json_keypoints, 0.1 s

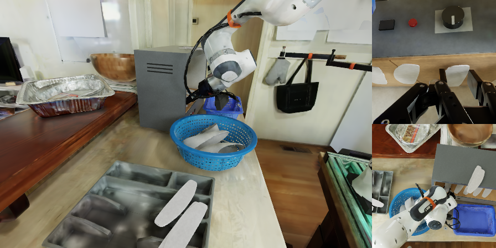R 719 -116 119, 77 -3 -63, 5 100 0, 31. Camera 403 608 401, 35 -83 -44, -92 -40 4
{"arm": {"points": [626.0, -111.8, 194.8, 717.6, -141.4, 118.8, 719.9, -90.5, 118.8]}}

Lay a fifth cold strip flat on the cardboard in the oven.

{"arm": {"points": [626.0, -111.9, 194.8, 717.7, -137.7, 118.7, 719.6, -94.4, 118.7]}}
